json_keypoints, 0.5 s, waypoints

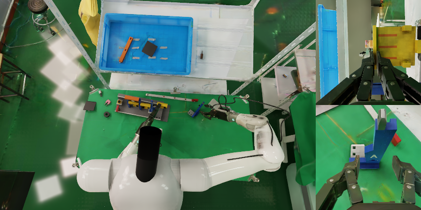R 400 -363 111, 42 48 -77, 76 -65 1, 53. L 409 -61 164, 86 -52 0, 0 -1 -100, 5. Camera 40 -42 1347, 30 -1 -95, -1 -100 1
{"right": {"points": [349.6, -420.7, 203.1, 372.1, -339.3, 110.3, 427.9, -386.9, 111.1]}, "left": {"points": [306.2, 1.1, 163.3, 408.9, -61.1, 151.3, 408.9, -61.0, 176.2]}}

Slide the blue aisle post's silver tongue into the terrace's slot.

{"right": {"points": [348.7, -415.5, 192.2, 370.4, -333.6, 99.3, 426.9, -381.8, 99.8]}, "left": {"points": [292.0, 22.9, 145.3, 394.4, -39.7, 136.0, 394.2, -39.8, 156.0]}}
